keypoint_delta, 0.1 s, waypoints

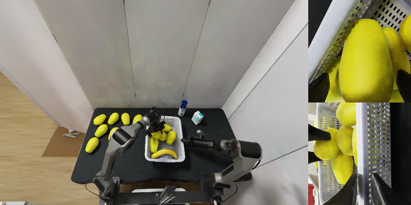R 227 873 391, -77 52 36, 55 83 -2, 14. L 30 875 447, 4 100 -3, 83 -1 56, 82. Camera 977, 2 76 64, 100 -3 0

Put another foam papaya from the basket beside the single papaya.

R500501500506509500497494500 L503511498469501481530501523
